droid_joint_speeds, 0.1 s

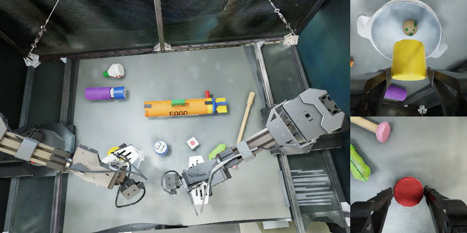R joints 21 27 5 6 72 20, -165 -122 26, -1 -28 -96, -100 1 1, 52. L joints -24 7 22 14 82 30, -56 189 109, 36 21 -91, -52 86 -1, 52. Camera -181 -17 835, 32 -1 -95, -9 -100 -1

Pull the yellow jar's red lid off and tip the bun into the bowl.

[0.00, 0.00, 0.00, 0.00, 0.00, 0.00, 0.38, -0.01, 0.00, 0.01, -0.01, -0.02, 0.00, 0.42]
